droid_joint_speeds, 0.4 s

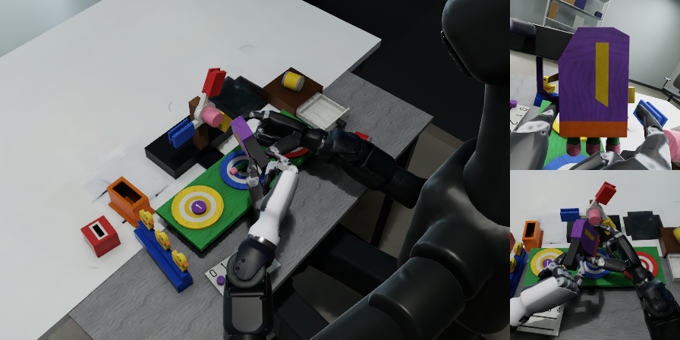R joints -23 4 9 2 -8 2 9, 473 46 184, 19 98 0, 92 -18 36, 78, tips 13 78 172, 11 171 184, -2 93 119, -22 96 123, -41 100 123. L joints -21 39 -29 -25 133 4 30, 397 86 229, 95 -31 -5, -29 -93 24, 21, tips 31 109 165, 32 153 173, 30 105 106, 50 108 102, 68 113 99. Camera -67 579 1036, 43 -45 -78, -72 -70 0

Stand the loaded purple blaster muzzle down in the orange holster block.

[0.04, -0.07, -0.03, -0.07, 0.06, 0.02, 0.04, 0.08, 0.000, -0.002, 0.000, 0.000, 0.002, -0.001, 0.000, 0.000, 0.000, 0.000, 0.000, 0.000, 0.000, 0.000, 0.000, 0.00, 0.00, 0.00, 0.00, 0.00, 0.00, 0.00, 1.00, 0.000, 0.000, 0.000, 0.000, 0.000, 0.000, 0.000, 0.000, 0.000, 0.000, 0.000, 0.000, 0.000, 0.000, 0.000]
